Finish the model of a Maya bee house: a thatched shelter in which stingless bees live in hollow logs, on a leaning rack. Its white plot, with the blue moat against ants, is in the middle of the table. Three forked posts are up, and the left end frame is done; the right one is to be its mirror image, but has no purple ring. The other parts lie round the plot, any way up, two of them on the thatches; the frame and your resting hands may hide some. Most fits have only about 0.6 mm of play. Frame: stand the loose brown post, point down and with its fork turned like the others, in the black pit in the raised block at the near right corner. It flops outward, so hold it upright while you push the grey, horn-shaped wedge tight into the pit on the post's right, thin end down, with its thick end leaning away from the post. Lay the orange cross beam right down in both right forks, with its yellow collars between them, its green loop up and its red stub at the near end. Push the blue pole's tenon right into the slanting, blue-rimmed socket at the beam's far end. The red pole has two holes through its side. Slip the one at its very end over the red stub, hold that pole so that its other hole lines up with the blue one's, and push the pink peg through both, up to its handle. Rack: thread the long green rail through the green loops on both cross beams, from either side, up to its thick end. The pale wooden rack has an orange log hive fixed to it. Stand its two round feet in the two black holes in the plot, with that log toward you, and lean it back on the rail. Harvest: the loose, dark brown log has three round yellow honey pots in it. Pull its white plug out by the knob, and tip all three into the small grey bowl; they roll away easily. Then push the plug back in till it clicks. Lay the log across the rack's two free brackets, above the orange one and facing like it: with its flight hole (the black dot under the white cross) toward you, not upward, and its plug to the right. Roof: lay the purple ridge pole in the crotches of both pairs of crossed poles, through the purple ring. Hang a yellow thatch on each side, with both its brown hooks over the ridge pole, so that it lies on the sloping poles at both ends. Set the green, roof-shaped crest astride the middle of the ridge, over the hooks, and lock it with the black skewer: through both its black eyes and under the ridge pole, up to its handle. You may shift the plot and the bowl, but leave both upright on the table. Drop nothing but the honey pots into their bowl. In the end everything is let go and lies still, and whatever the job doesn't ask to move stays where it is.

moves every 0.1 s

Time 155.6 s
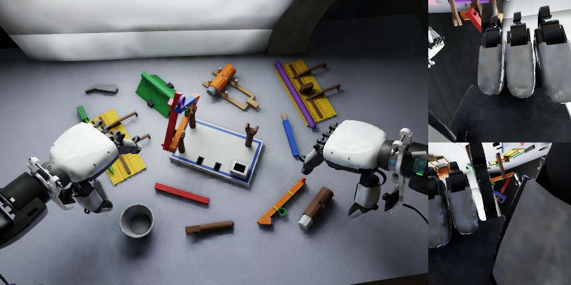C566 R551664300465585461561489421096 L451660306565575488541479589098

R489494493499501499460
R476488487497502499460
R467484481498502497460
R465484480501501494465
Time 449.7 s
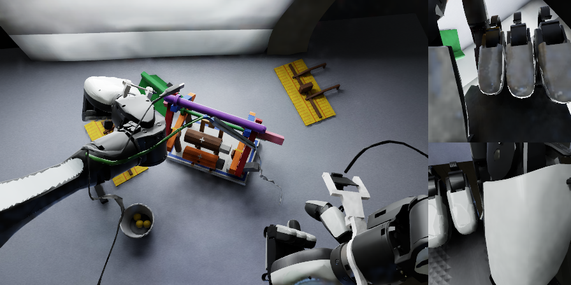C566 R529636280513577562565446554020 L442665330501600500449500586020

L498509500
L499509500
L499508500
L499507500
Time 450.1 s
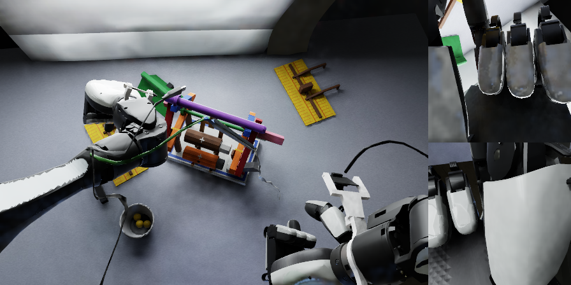C566 R529636280513577562565446553020 L442667330501600499449501586021

L499505500
L499502500
hold
hold
L498507499
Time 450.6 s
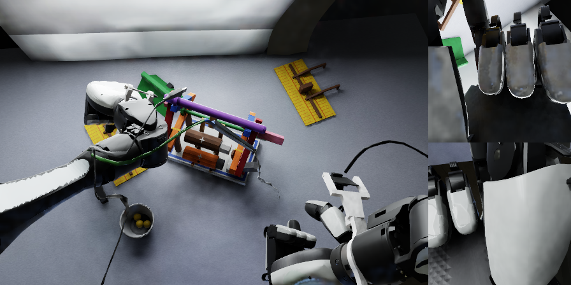C566 R529636280513577562565446553020 L442668330501600500449501586021

L497513499
L497517498
L498517499
L499515500
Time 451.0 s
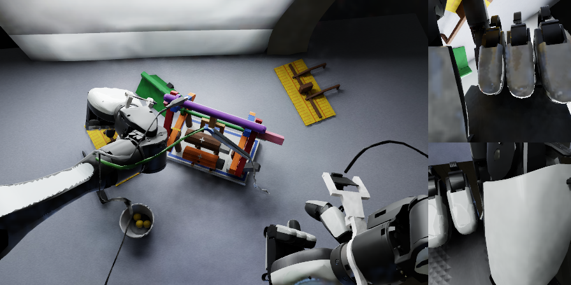C566 R529636280513577562565446553020 L441674330501600499448501586021

L500512500
L500509499
L500508499
L500506498500500501477
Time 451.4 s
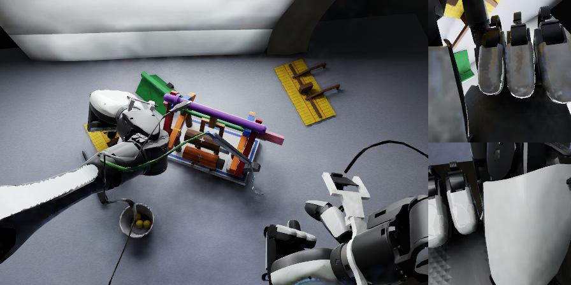C566 R529636280513577562565446553020 L441677330500600500449500586018

L501507496500499500476
L502505496499500500488
L502504497499500500493
L501493498499500500493
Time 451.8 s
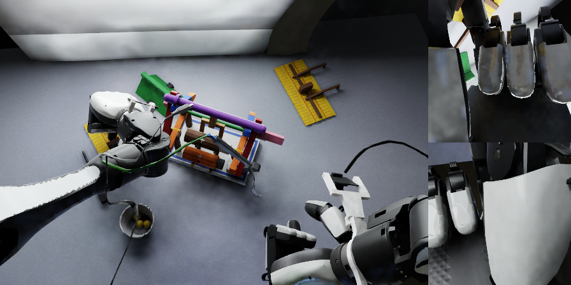C566 R529636280513577562565446553020 L441677330499600500448499586011

L501483499499500499493
L500478500
L497474502
L495484500
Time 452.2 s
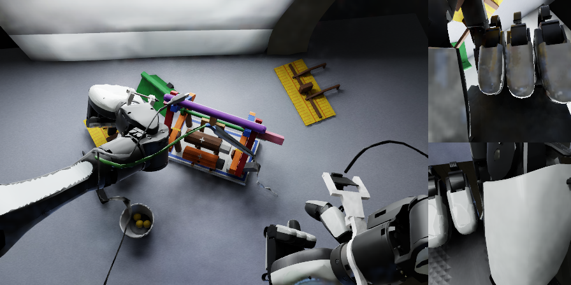C566 R529636280513577562565446553020 L442670330500600500449501586011

L495494499
L497499499
hold
hold
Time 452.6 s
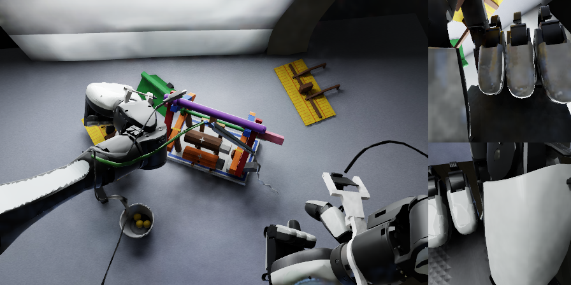C566 R529636280513577562565446553020 L442669330501600500448501586011

hold
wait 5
R512506495496501497500 L504494513504502496493
R524512490492503495500 L507487526507503492493
R533517488490505493500 L508482531509505491493
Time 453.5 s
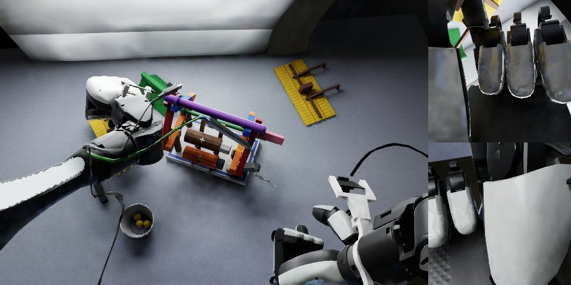C566 R534639278517580557564447556020 L444667335507600505451499587011

R536517489491506493500 L507479532510505491493
R536517489491506493500 L506481528509504491493
R536517488490506492500 L507479526508505492493
R536517488490506492500 L509478525508506492493
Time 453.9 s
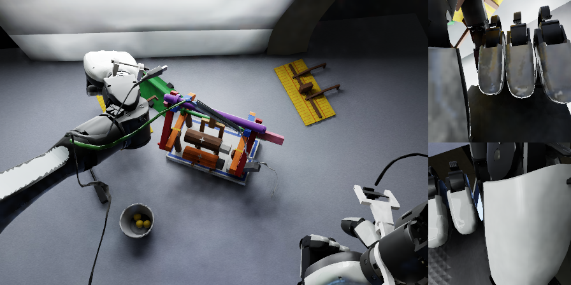C566 R547645274529584546562447558020 L447659345519597515457494590011

R536517488490505493500 L511477525509506491493
R524511493493504495500 L505486516506503495493
R525511493493505494500 L506485514506504496493
R528513491492504494500 L512481516507506494493
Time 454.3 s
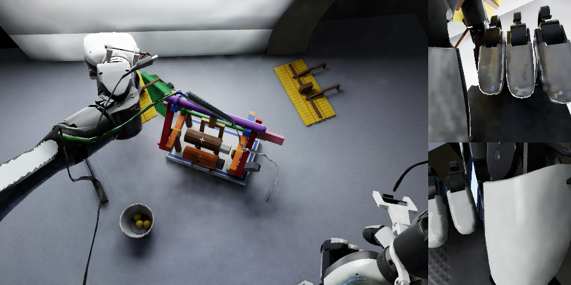C566 R557650271537586536561449560020 L450653352528593523461489592011

R533516488491505493500 L514476519508508493493
R534516488491505493500 L517473518509509492493
R533515489491505493500 L519472516510510492493
R527512491493504494500 L515476512508508494493
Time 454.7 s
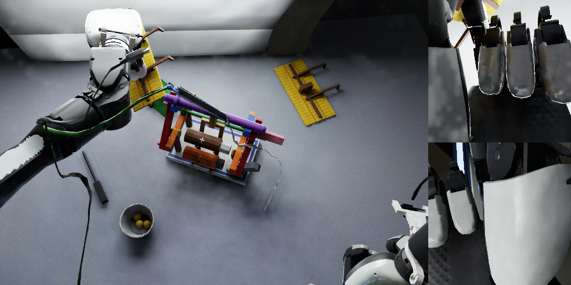C566 R569655267546586524560450562020 L457643359541586530470481594011

R515507495496502496500 L518476508507509495493
R505503498 L523475507508511494493
L521477505507510495493
L523479501507511496493
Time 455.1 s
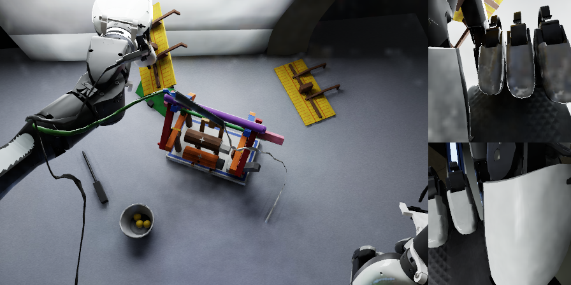C566 R572657267549585521560450563020 L465634361551580532481474595011

L527478498507512496493
L524480498507511497493
L527482494506511497493
L529483491506512498493
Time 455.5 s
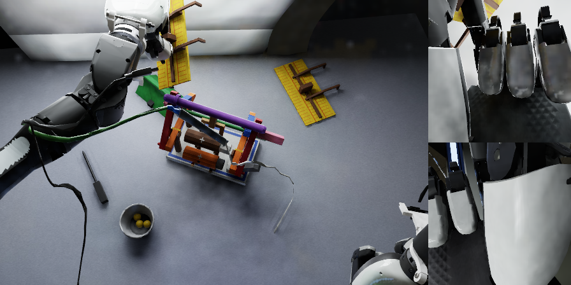C566 R572657266549585521560450563020 L475627360560574531493466594011

L528484490505512498493
L529486487505513499493
L530487484505513499493
L529488484505513500493
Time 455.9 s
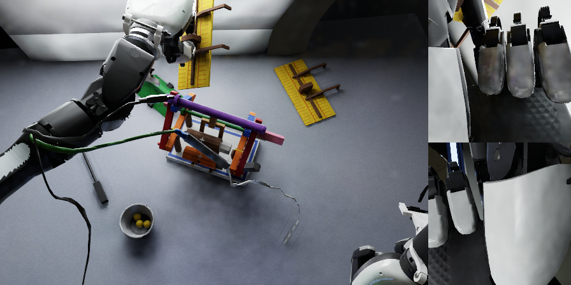C566 R572657266549585521560450563020 L487622355567570525508460591011

L529490481504513500493
L529492479503513501493
L529493478503513501493
L529494476503514500493
